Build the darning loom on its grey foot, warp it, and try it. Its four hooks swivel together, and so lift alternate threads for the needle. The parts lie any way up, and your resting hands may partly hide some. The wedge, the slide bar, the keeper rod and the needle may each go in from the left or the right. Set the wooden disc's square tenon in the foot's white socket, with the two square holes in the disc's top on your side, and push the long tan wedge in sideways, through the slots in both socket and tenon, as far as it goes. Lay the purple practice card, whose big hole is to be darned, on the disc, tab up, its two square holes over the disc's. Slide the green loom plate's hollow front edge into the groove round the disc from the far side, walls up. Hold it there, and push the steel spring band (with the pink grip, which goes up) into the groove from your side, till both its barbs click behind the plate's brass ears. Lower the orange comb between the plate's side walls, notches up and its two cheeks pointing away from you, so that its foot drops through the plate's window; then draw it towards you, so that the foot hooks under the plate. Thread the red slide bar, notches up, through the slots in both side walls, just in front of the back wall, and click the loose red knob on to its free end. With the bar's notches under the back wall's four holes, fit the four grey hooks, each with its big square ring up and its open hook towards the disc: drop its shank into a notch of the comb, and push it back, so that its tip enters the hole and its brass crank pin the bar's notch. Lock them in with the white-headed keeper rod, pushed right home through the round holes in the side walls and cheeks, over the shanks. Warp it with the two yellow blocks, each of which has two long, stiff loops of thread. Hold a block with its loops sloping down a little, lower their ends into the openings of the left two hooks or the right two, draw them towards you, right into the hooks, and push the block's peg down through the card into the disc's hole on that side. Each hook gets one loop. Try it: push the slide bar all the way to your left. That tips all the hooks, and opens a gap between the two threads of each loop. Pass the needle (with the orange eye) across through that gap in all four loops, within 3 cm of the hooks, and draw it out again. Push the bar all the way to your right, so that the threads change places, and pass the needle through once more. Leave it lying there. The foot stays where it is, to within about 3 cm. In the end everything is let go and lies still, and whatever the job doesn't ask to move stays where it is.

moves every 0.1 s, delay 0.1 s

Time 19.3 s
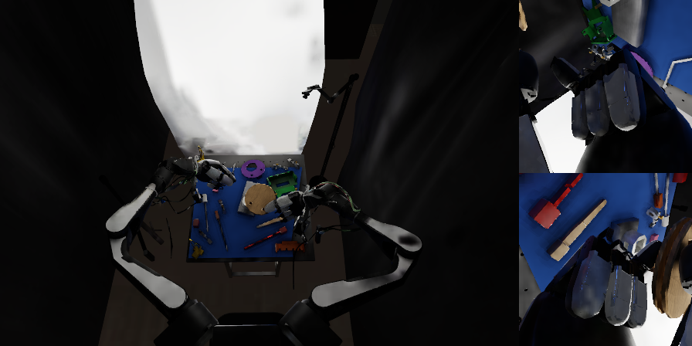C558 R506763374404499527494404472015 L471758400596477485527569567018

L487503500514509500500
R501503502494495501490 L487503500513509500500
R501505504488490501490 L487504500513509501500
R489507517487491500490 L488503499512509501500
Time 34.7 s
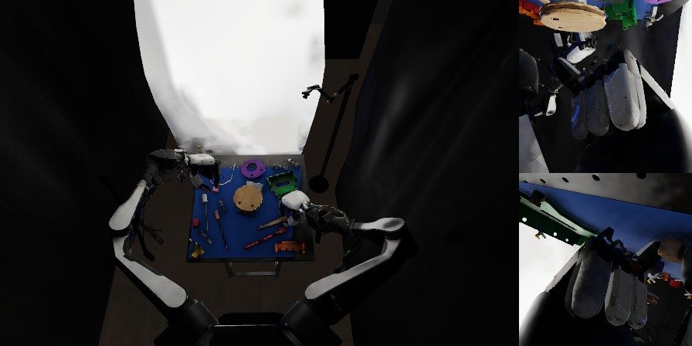C558 R523796379426561472533497406017 L454763396556530423581500559018

R502478506503502502490
R502487506503502502490
R501493504
R500495504
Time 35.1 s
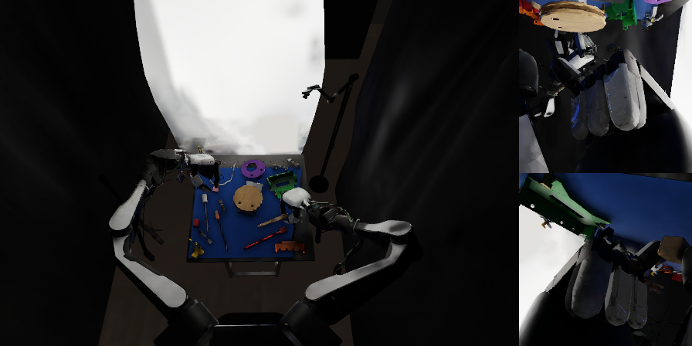C558 R524792380425561473533498406017 L454763396556530423581500559018

R500495504
R500495504
R500496503
R500497502
R499498501
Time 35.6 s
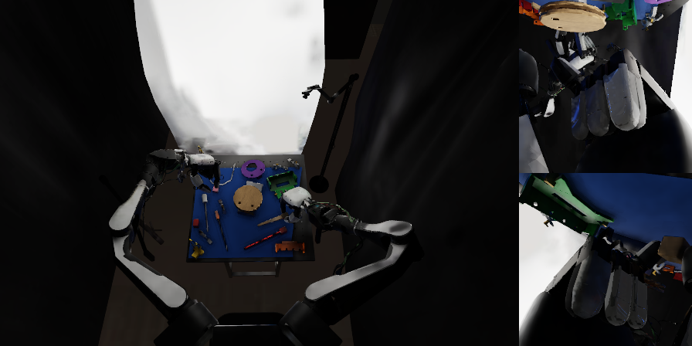C558 R524791380425561474532500405017 L454763396556530423581500559018

hold
hold
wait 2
R505492500498503503490 L512495508504497501500
R510484499497507507490 L524490516509493503500
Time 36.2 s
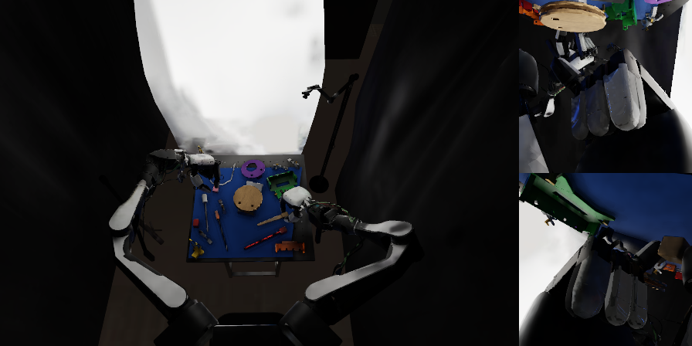C558 R524789380423558475531499405017 L455763397557532425580500560018

R514483501498507506490 L526488517510493503500
R520497502498509507490 L529489514510492503500
R525511501496511509490 L531491515511489504500
R521514499496507506490 L522493509509493503500
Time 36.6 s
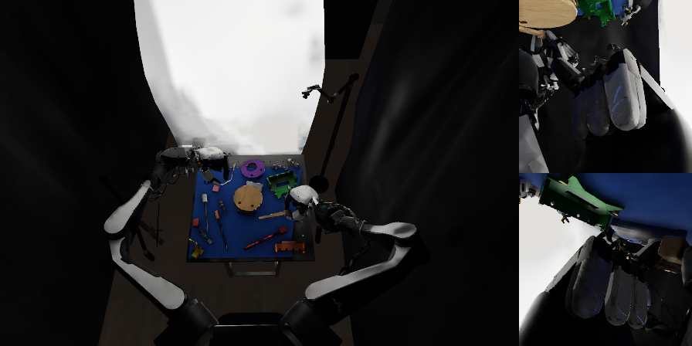C558 R528786380412545483519499402017 L466759404565545438571495570018

R517515502495509500490 L525493505509492501500
R511515504492513499490 L529496505510487501500
R504511502489513497490 L535499497510485499500
R499507501488512495490 L537502487509486496500
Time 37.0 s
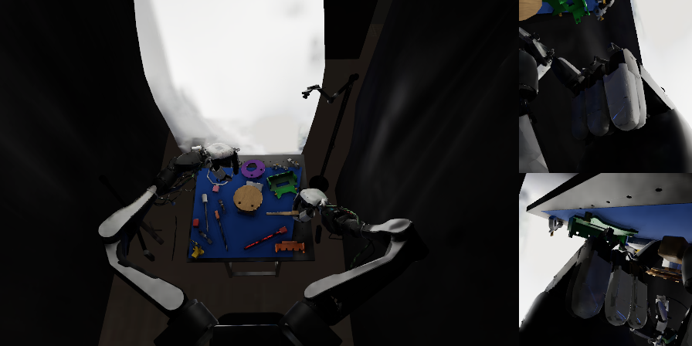C558 R536792382413548493502490401017 L477757407574552457558485580018

R492499500492508499490 L525503486506491497500
R490496499494505501490 L519507480502493496500
R493498500495504497490 L517511477501492494500
R492498501494506498490 L520514471501492493500
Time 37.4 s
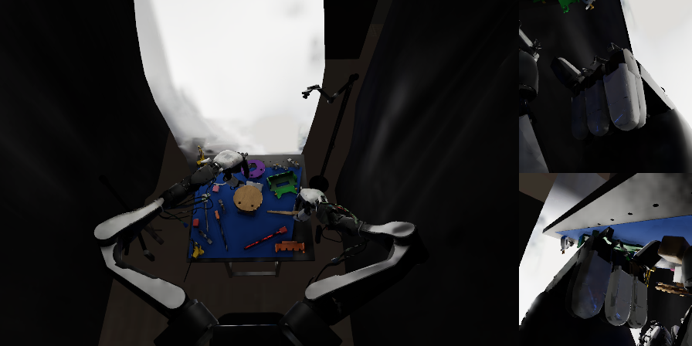C558 R536792383415553497492482402017 L486759400583546469544478587018

R488496501494506500490 L517517467501495494500
R487496501494505499490 L514517464497496492500
R486496502494505499490 L509518465496496493500
R487497501496504502490 L504511478497498496500
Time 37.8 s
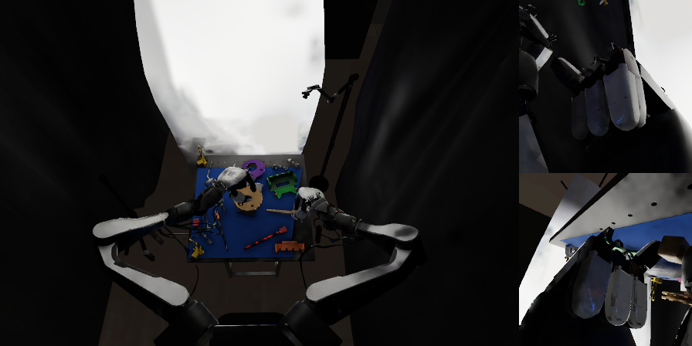C558 R534791384418558499483475405017 L492765387589536474536476590018

R483496502496505501490 L502511477496498496500
R482497503494506497490 L501513473495496494500
R476495505494508499490 L501517468493497494500
R479497503496505500490 L501513476495499497500
